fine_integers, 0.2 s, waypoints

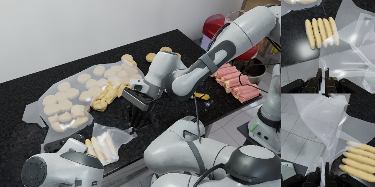R 182 385 263, -17 57 -80, 96 27 -1, 10. L 121 605 259, 36 -33 -87, -29 -93 23, 9. Camera -327 629 1057, 61 -34 -72, -49 -87 0
18150,38489,26314,-15639,-20586,-5073,997,12139,60450,25908,27633,-3424,5955,890

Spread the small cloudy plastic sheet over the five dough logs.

18122,38173,25936,-15660,-20654,-5041,33,12255,60348,25967,27606,-3532,5987,0
